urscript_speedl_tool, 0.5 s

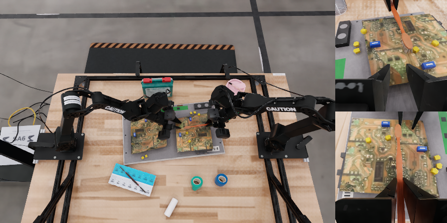R 176 953 377, -54 84 -6, -12 0 99, 8. L 44 980 384, 80 59 -10, -12 0 -99, 22. Camera 1027, -1 91 42, 100 1 0

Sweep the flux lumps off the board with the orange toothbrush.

speedl(in_tool([-0.011, -0.069, 0.014, 0.00, -0.01, 0.00]), a=5) # right
rq_move(255) # right
speedl(in_tool([0.000, 0.000, 0.000, 0.00, 0.00, 0.00]), a=5) # left
rq_move(186) # left
